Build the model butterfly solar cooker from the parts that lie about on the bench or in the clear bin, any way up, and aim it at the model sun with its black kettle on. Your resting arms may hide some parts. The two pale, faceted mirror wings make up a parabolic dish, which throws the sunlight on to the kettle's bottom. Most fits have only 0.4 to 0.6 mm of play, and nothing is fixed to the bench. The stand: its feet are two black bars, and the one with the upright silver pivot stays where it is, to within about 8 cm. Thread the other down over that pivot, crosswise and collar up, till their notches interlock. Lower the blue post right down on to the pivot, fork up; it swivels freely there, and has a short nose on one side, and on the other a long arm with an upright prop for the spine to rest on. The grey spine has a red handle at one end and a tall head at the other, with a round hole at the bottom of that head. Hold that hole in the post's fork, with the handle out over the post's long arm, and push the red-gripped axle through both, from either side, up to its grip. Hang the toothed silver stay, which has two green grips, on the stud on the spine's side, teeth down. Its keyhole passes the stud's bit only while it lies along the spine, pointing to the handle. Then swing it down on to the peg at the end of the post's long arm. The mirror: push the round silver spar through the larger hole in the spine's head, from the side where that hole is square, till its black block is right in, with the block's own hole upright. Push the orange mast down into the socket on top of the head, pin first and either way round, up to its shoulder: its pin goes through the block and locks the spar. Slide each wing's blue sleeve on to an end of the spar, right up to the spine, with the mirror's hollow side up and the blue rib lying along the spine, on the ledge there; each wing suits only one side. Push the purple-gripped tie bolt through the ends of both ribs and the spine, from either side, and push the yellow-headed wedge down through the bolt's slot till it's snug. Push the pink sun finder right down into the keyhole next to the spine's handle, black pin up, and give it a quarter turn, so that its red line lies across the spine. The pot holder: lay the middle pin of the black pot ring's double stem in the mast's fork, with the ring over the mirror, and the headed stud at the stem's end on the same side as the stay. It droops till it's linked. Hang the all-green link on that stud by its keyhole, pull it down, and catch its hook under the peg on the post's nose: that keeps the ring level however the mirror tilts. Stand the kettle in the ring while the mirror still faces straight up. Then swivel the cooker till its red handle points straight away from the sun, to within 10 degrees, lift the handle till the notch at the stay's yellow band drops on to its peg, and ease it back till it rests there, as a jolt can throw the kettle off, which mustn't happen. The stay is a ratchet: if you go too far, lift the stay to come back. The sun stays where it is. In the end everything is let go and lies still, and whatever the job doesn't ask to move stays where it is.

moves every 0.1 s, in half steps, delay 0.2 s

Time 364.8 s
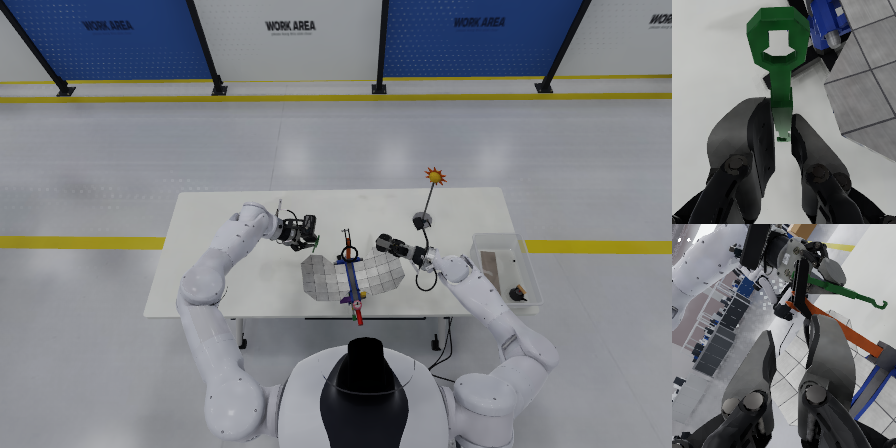C556 R526752400408488538513580558022e618746307 L478777412575566506490520402010e413707337

L544490492487488489491
L535494492488490491491
L530494495490490492491e507486503
L528496494492492493491e507484503
L522498494495496496491
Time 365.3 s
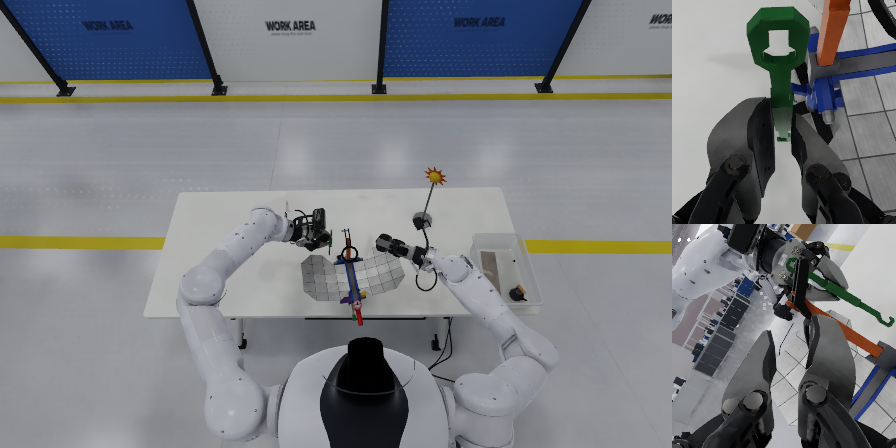C556 R526752400408488538513580558022e618746307 L490772411582556509506507400010e413706337

L519498495495496496491
L515498495
L514498497496498499491
L516498498494496498491
L517498496495496496491
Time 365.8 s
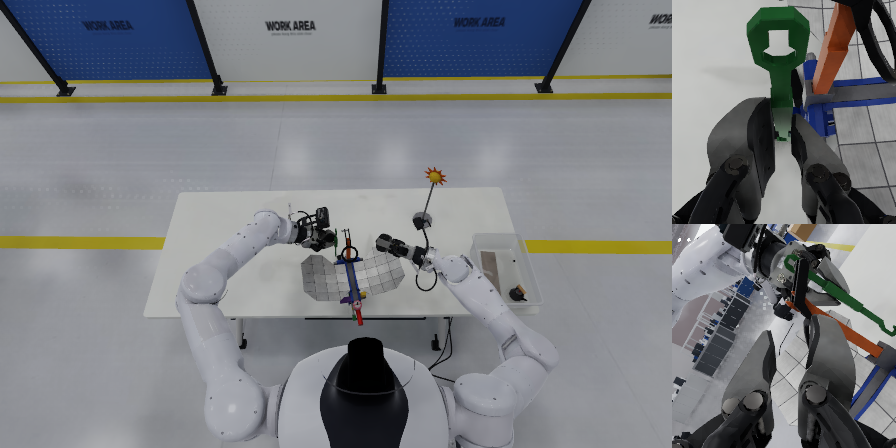C556 R526752400408488538513580558022e618746307 L494771410584553510511502401010e413705338

L513500494
L508502497e506490502
L503502497e506490502
hold
hold
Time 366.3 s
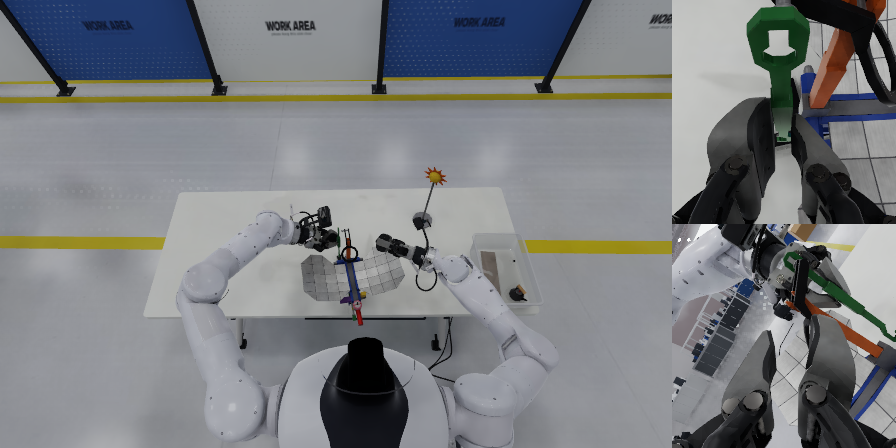C556 R526752400408488538513580558022e618746307 L497771410585551511514499401010e414704338

L504500500
hold
hold
hold
hold
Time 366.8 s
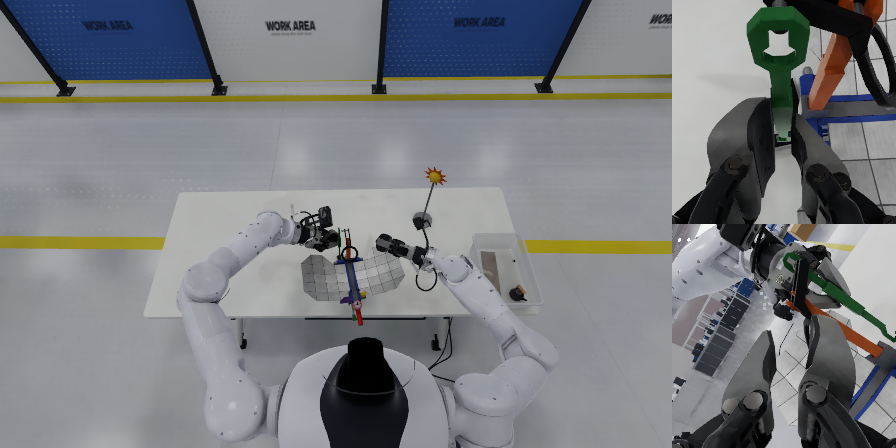C556 R526752400408488538513580558022e618746307 L497770410585552511513499401010e414703338

L504500501500498500491
L506500502501496498491
L511500500
L513500501
L510500502
L508500501
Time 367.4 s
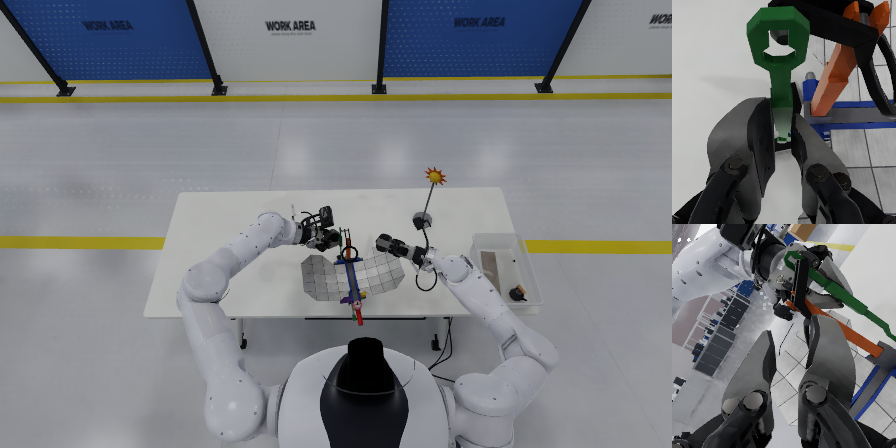C556 R526752400408488538513580558022e618746307 L499770410585551512515499401010e415703338

L507500503
L508500501
L506500500
hold
hold
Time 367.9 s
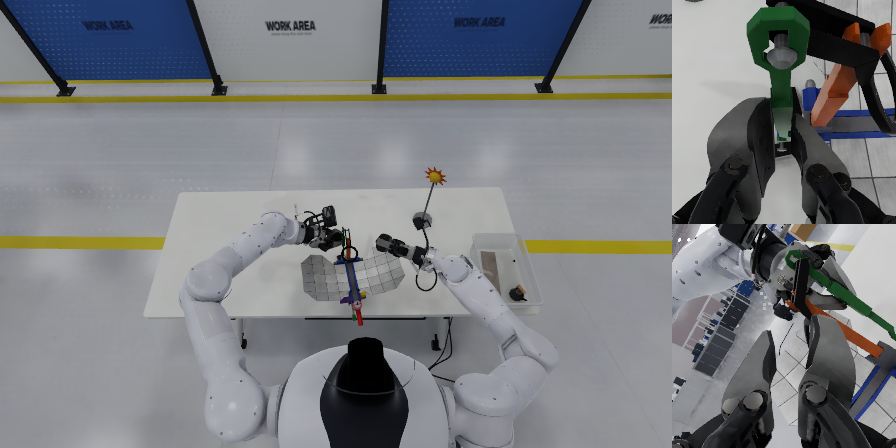C556 R526752400408488538513580558022e618746307 L501770410585551512515499401010e416703339

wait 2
L500506500
L501512498498502499491
L498510499
L498510499496500499491
L498512499496500499491
L501512498496500500491
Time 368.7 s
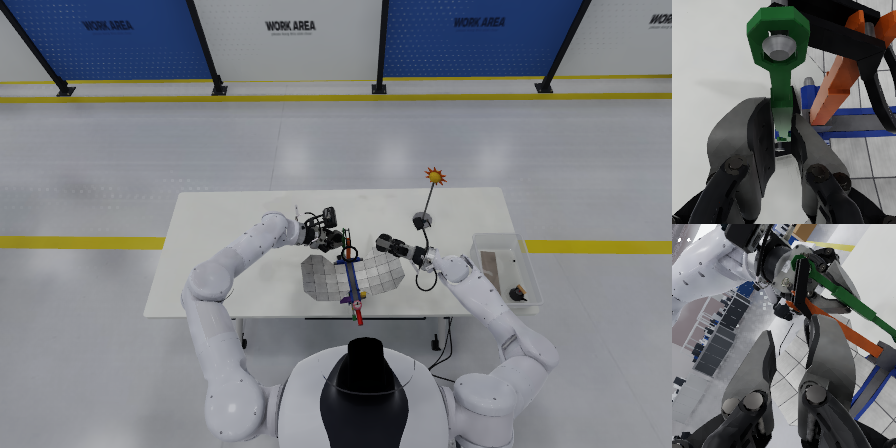C556 R526752400408488538513580558022e618746307 L501772410585551511514498401010e417705339

L501514498494500500491
L499514497494502500491
L498516499494500500491
L500514500
L499516497
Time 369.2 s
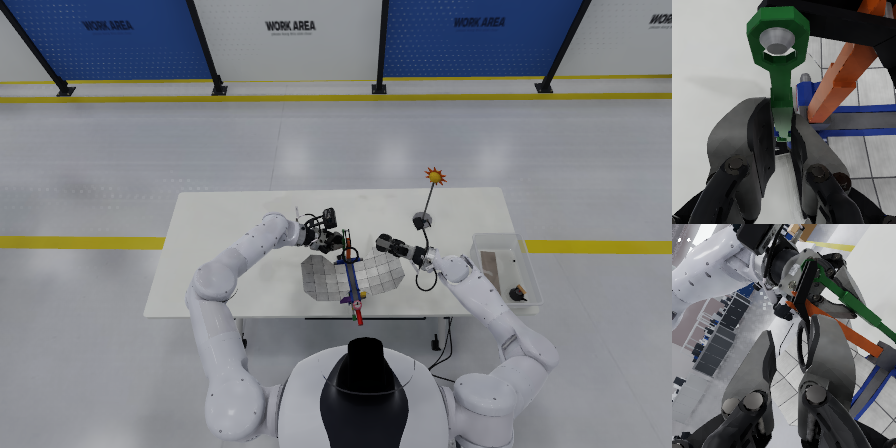C556 R526752400408488538513580558022e618746307 L501775410586550509514493401010e418707340

L497516497
L498516499
L498516499e509500504
L499514497502500501491e509498504
L499514497
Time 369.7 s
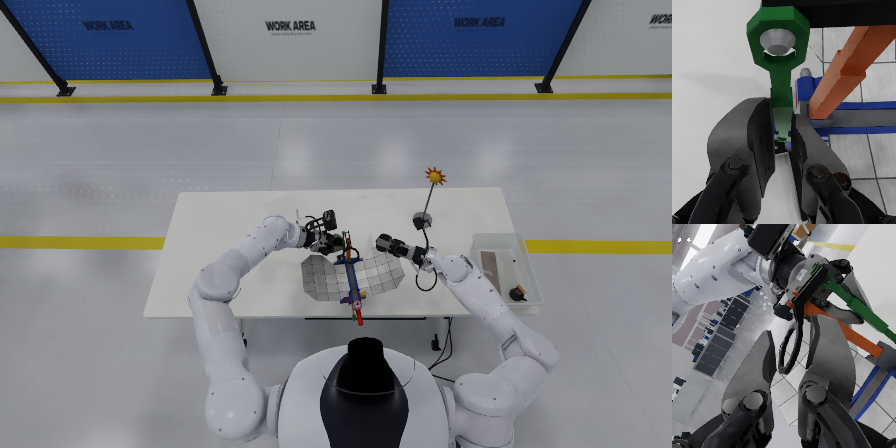C556 R526752400408488538513580558022e618746307 L501778409586550508514492401010e419709341

L501512496504502500491
L501512496
L498512499508500501491
L499506504512500503491
L499498504510500502491
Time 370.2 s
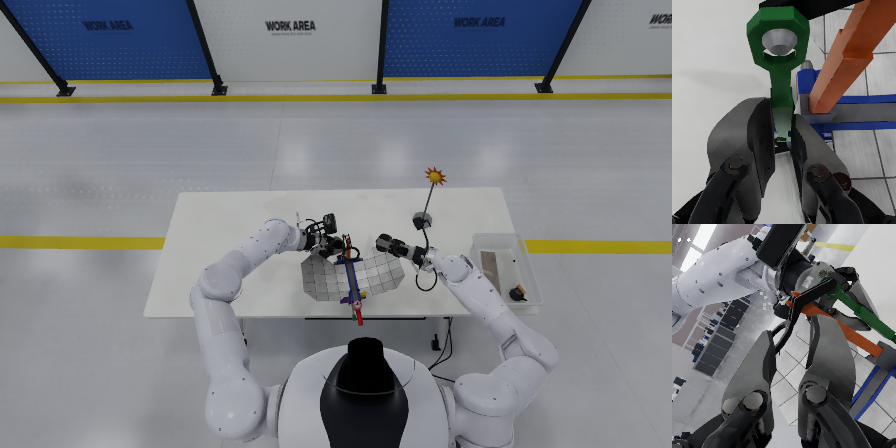C556 R526752400408488538513580558022e618746307 L501782409586550510514496401010e420709341

L496492509508500501491
L497488507502500501491
L498486506496500499491
L496488505
L497496503
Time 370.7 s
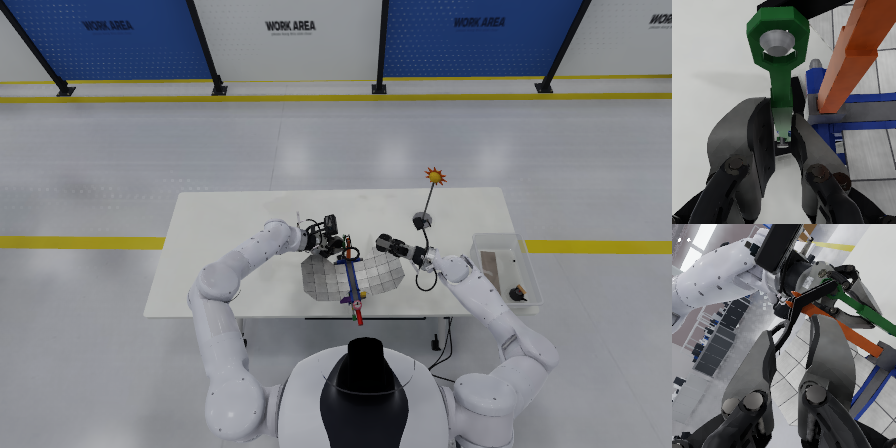C556 R526752400408488538513580558022e618746307 L501781410585551513514501401010e419709341

hold
hold
R518506498500508504500 L500498500500500500514
R534512496501516509500 L500498500500500500511
R551524490499524514506 L489494500500500500508
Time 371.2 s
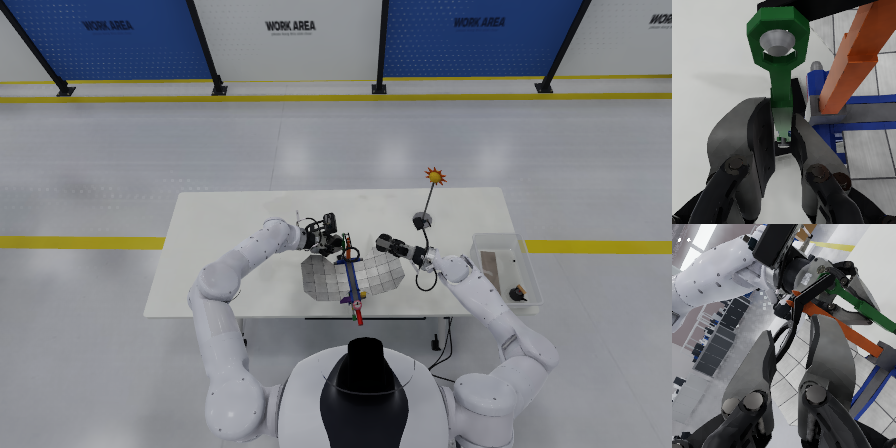C556 R527752400409487539513580558022e618747306 L501780411585550512514500401011e419708341

R559526487497528518506 L481488499
R564532485494532519500 L467478491501500503500
R564530485496532520500 L459470484503502503500
R560530483496532520500 L459462469506508507500
R562528486494532519500 L465458454509512510500
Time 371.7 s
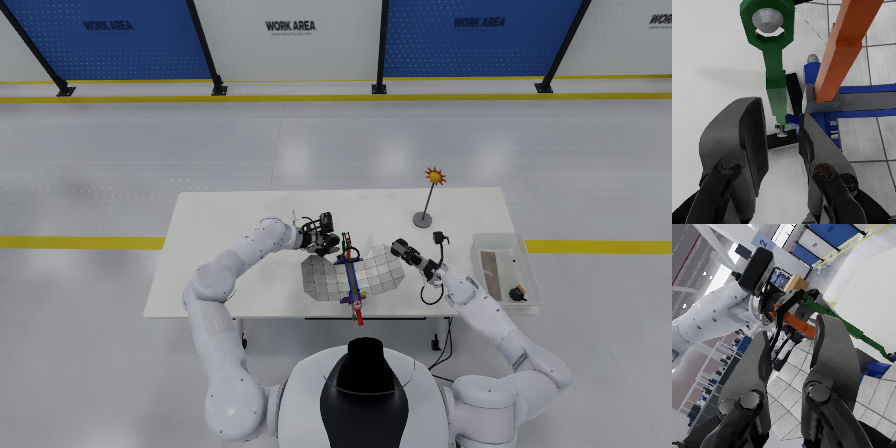C556 R542757399424475560515583554027e623748294 L497777409585551512513501401020e416706339

R535518488496518511500 L479470466506510507500
R532516491498516510500e494518467 L490474461507512509500
R542514493499524514500e491522464 L495474442511518515500
R538520491495522513500 L497470447512516513500
R538518491495522513500 L497470447512516513514e482452476
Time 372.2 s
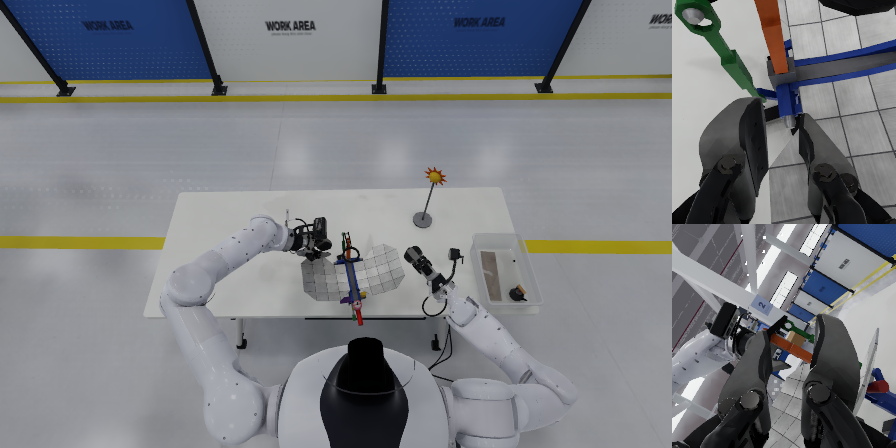C556 R554761397444468576516586548027e624751285 L490771399581558507502508400020e407697334

R546518492495526517500 L497474436514520519514e483448472
R533518492495520513500 L500476451512516513509
R533518492495522513500 L502476451512518513500
R549518491493530519500 L498480439513522520500
R554528489492532520500 L506476431517526522500
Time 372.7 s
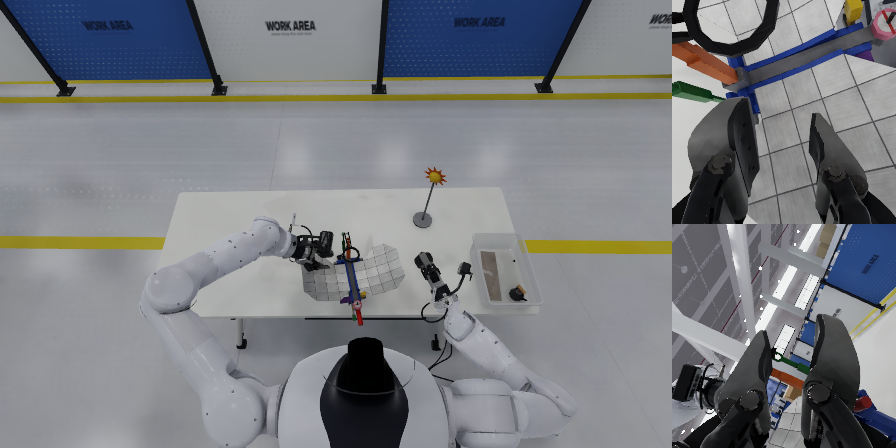C556 R565766396465465587514590542027e623754278 L490765386573569502485518403033e403686327

R554526489492532520500e477526467 L507480434518528520500
R553524491490532520500e474526468 L510486437517528522500
R553522491487534521500 L511490440517526522500e517452485
R555522492487534521500 L514494443517528522500e525450491
R551522490488532519500 L512500447518528524500
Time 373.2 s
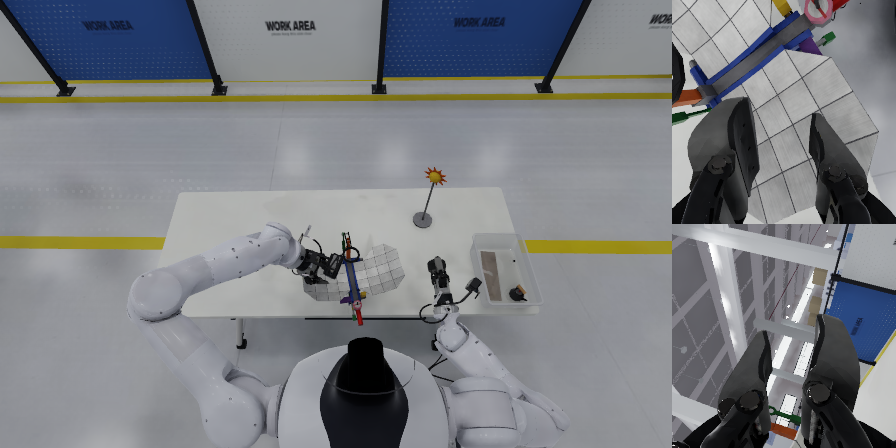C556 R579771394498469595509595531027e618759271 L490761371558581498460526412033e402677323

R553524491488532519500 L517504453518526524500
R550524492487532521500 L520508454517528522500
R552524493486532520500 L523512459517528522500
R550522492484532517500 L522516461516528524500e562456507
R550522492484532517500 L524522467518528524500e572456507
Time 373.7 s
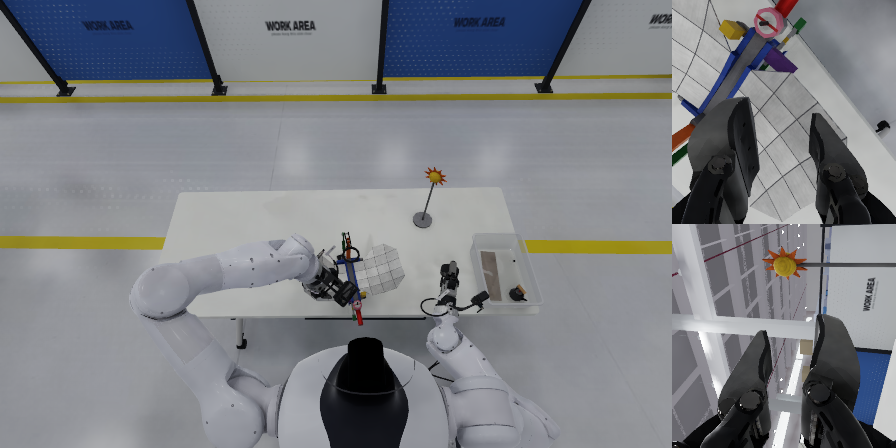C556 R593778392531483594499598518027e613764268 L494762359540592500435528429033e410667322

R550522492484532519500 L523526470518528524500
R554520494484530519500 L526532474516528524500
R553516495484530517500e469520507 L529534477516528524500
R553518495483530517500e466522510 L532542478516528524500
R554522494480530518500 L533546481516528524500e604492513
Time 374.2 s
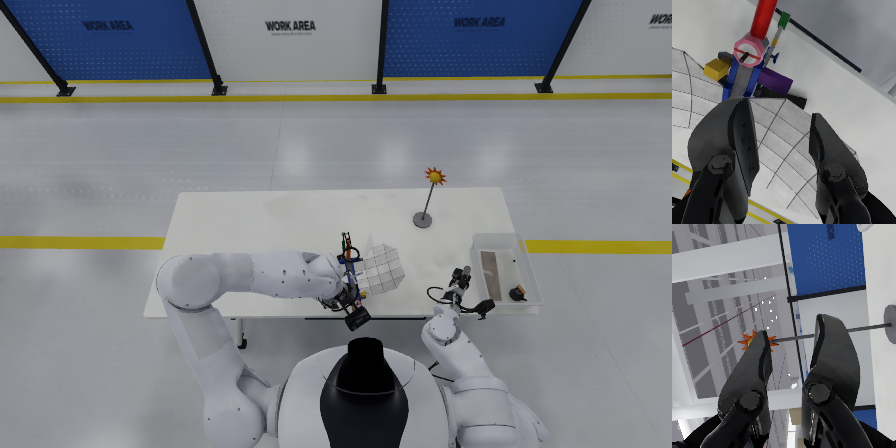C556 R607785390557505582486599504027e608768269 L499768353521597508416522450033e428660325

R559520493481530516500 L536550486516528524500e610500511
R558520495481530516500 L537552493518528524500
R560524496478530517500 L536550495515526521500
R560522496476528516500e456518536 L534548496512522518500
R562524495475528514500e450518540 L524536499509516514500
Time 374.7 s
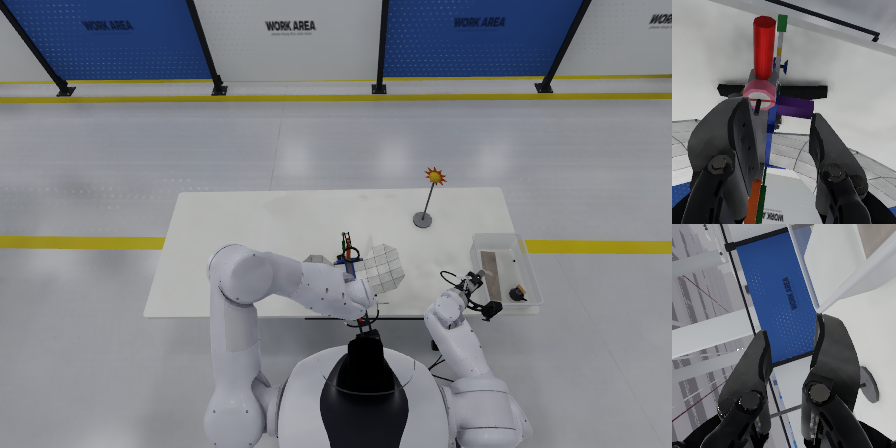C556 R621792388574529561471595490027e601772274 L508779351504598521404509475033e451660329

R564528491474528516500 L516528498506512511500
R566528492474526516500 L509514499502506505500
R565526494474526516500e465500561 L503506497
R563528493473524515500e459498565
R554528494477522515500
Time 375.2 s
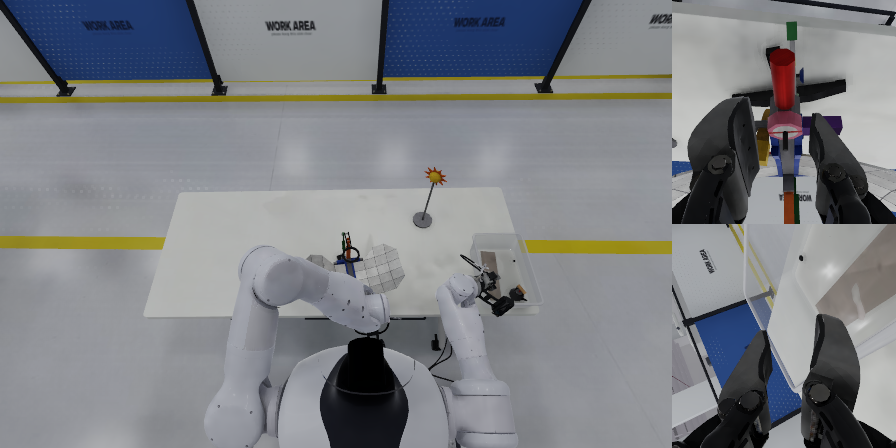C556 R636799386580551533455586477027e593774285 L512786351497596527401501485033e464664330

R545520494483516510500
R532516495486510507500
R527514496487510506500e474492537
R525512497490508504500e468492537
R515514500493506508500
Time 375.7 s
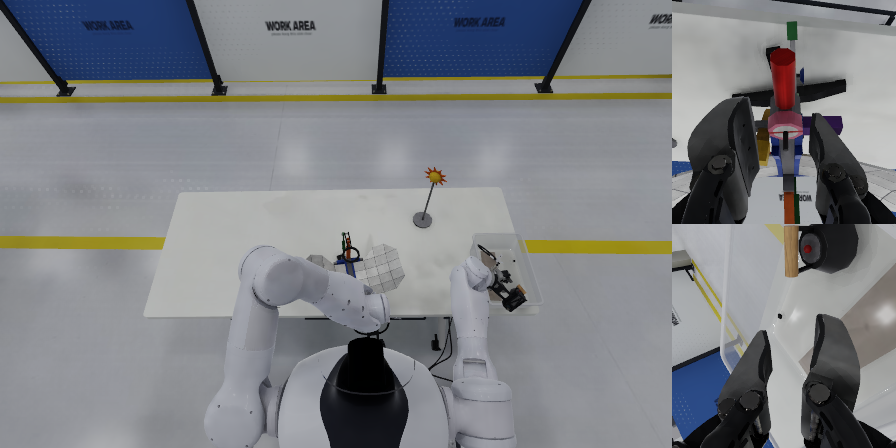C556 R648804385578562512444577469027e589772297 L512786351497596527401501485033e464664330

R517510496491506505500
R511506500495504502500
R511506500495504502500e481494520
R512506498494504504500e476494523
R509510499495504507500
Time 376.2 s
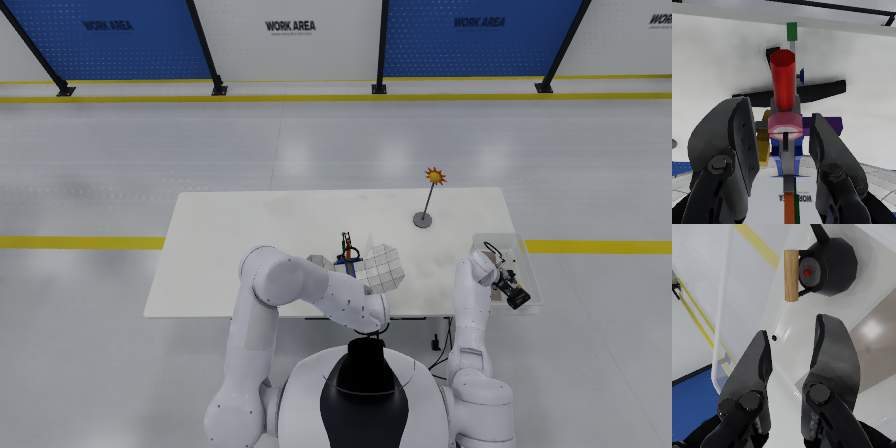C556 R652807384576564504440573467027e585770304 L512786351497596527401501485033e464664330

R510506497
R504502500
Re491498507
Re491498507
R497504501
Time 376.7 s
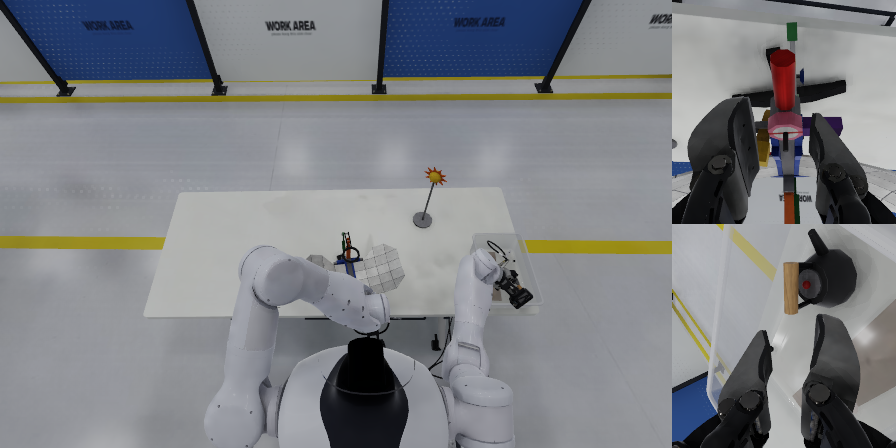C556 R654808384575566500438571466027e583769307 L512786351497596527401501485033e464664330

hold
hold
hold
hold
R508508501500502500500 L499516504
R517518500 L499532508
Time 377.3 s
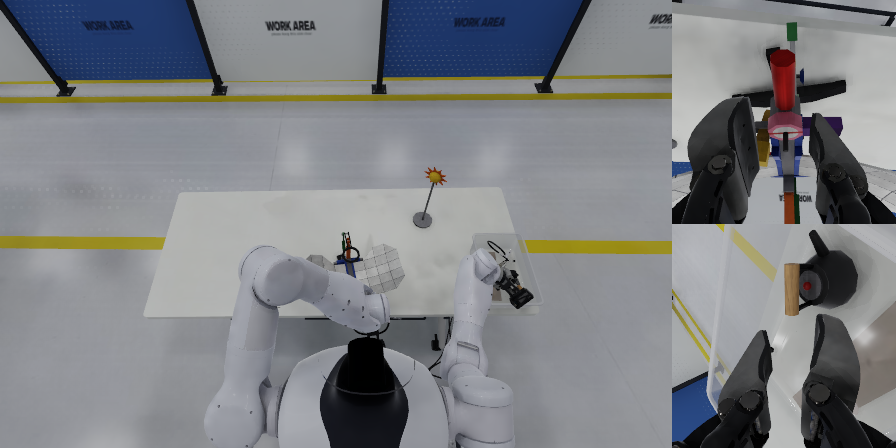C556 R654808384575566500438570466027e582768307 L512786351497596527401501485033e464665330

R529524498500504500500 L497546512
R534528496e506488517 L499550514e498548532
R533526498e504488517 L497544512e492546531
R527530498 L499538508
R522522498 L499522508
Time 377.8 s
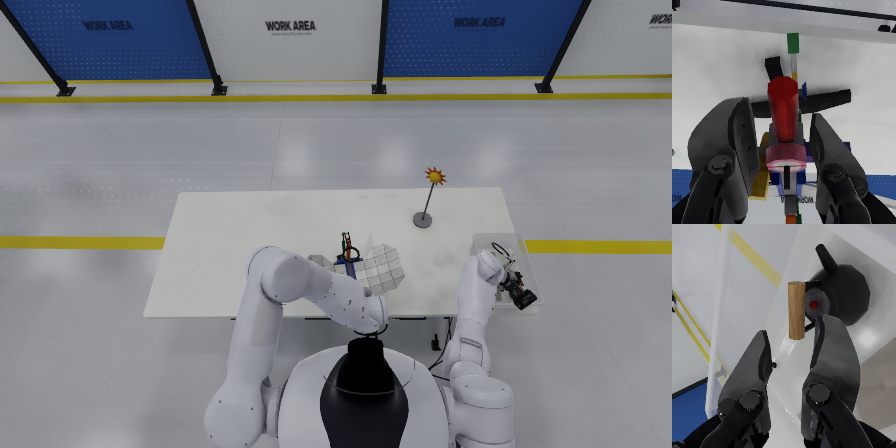C556 R659813384575566499438571467027e584767309 L512795353497596527401501486033e466671334

R519514497 L500512506
R511508500 L501504503
R507504498 Le486510507
L501500503501500498467e486508507
L502500501499500497467
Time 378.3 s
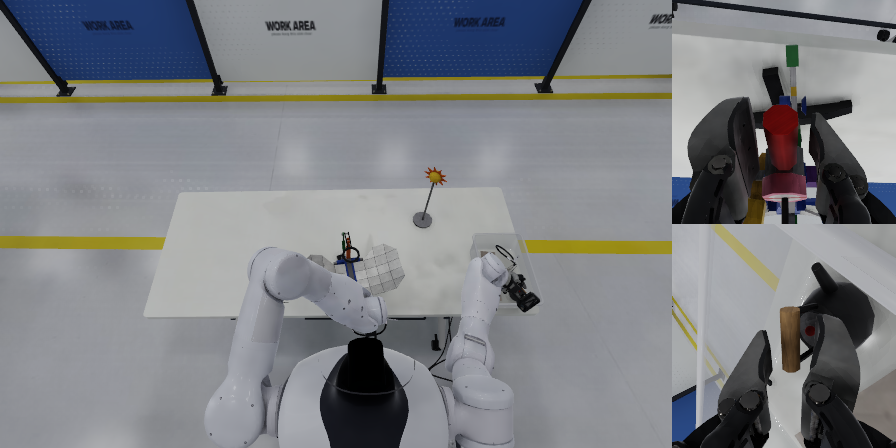C556 R663817384575567499437570467027e586765311 L512799354497596526401501486033e465676336

L499498502501500498480
L496500500500500500481
L496500500500500500481
hold
R500500500498502499473
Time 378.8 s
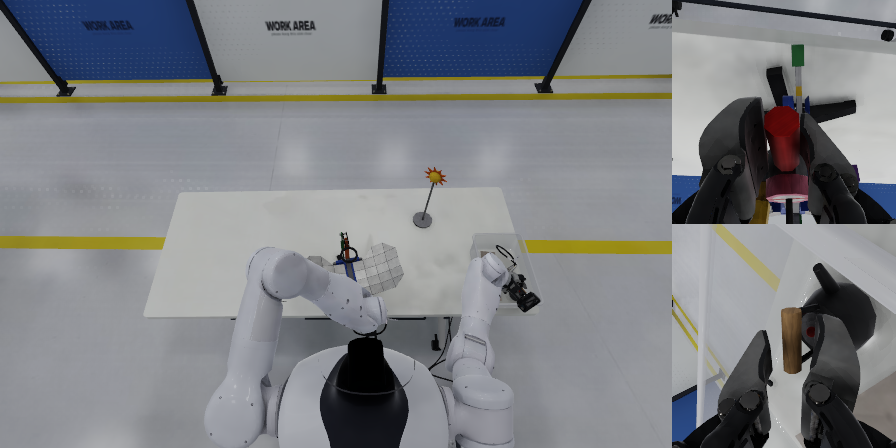C556 R664817384575567499437570468027e586765311 L512799354498596526401502486020e464677337

R500500500498502499473
R499498502500500500484
R500502500500500500489
R500502500500500500489
R500500500500500500489
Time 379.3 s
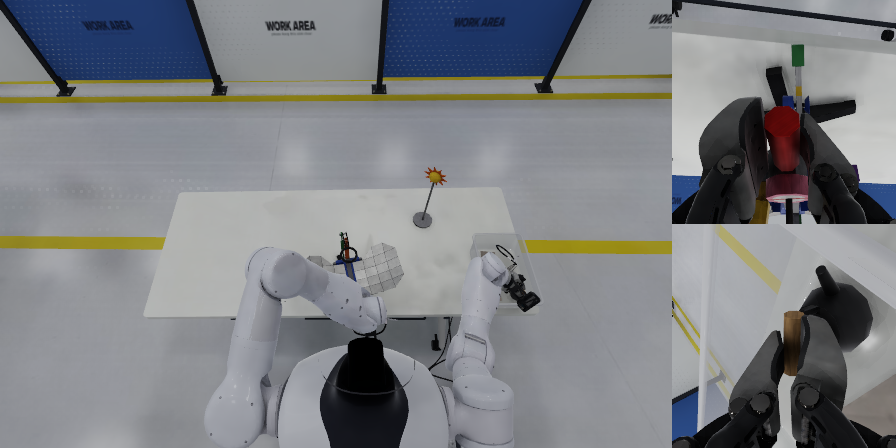C556 R664817384575566498437571468012e586765311 L512799354499596526401502486020e463677337

L489500500500506500490
L479500498500512500490
R498494499 L468500498500516500490
R497490497 L461498500500520500490
R497478497 L454498501500522500490
R497472497 L454498503500522500490
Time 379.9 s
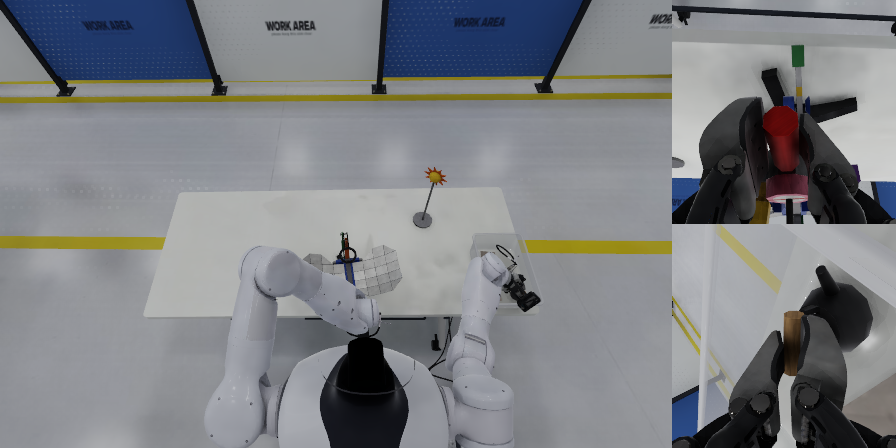C556 R664816384575566498437571467012e586765311 L508799354501596526400502496020e460675338

R499470497 L453498505500524500490
R499470497e481502505 L451498509500524500490
R499476497e480500507 L451498511500522500490
R497482501 L452498513502522501490
R504486501 L452498518502524501490
